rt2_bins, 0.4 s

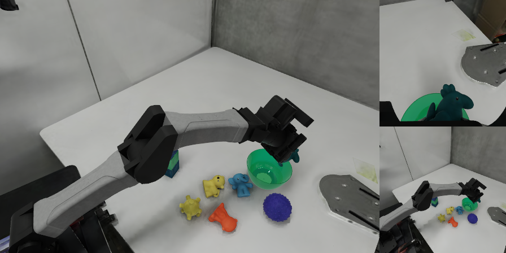R 634 -247 161, 73 -29 -62, -38 -92 -1, 46. Camera 93 -361 718, 53 50 -69, 68 -73 0

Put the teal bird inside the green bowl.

0 128 126 118 126 128 130 250
